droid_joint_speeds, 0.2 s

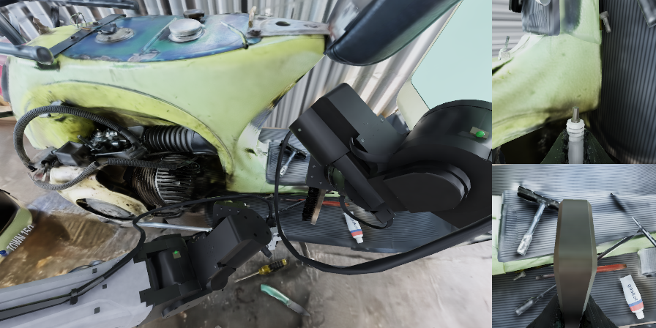R joints 45 85 83 -63 36 49, 303 -144 245, 65 -17 -74, -23 -97 3, 11. L joints -61 86 46 -6 -39 55, 274 37 127, 81 -17 -56, -55 8 -83, 11. Camera 70 16 553, 61 1 -79, 1 -100 0

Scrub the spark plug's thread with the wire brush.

[-0.07, 0.09, 0.15, -0.16, 0.02, -0.40, 1.00, 0.20, 0.12, 0.29, -0.44, 0.39, -0.54, 1.00]
